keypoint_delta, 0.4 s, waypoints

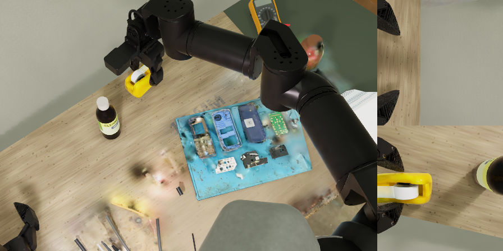R -129 921 594, -15 99 3, -77 -13 62, 54. L -454 887 192, -59 30 75, 79 0 62, 92. Camera 975, 0 90 43, 100 0 0

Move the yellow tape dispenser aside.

R531498360464495527534505484
